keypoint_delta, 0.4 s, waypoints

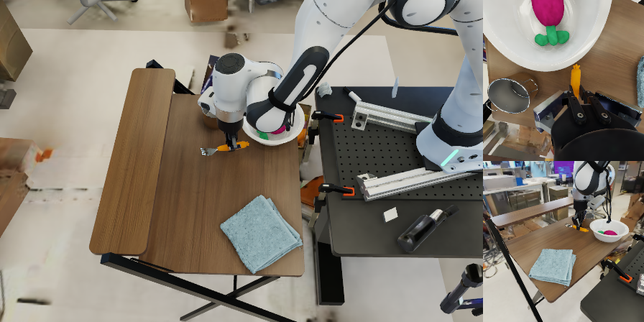R -34 1002 682, -2 100 1, 24 1 -97, 21. Camera 1057, 0 85 53, 100 0 0

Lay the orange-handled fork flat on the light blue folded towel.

R500489499510501478500500519
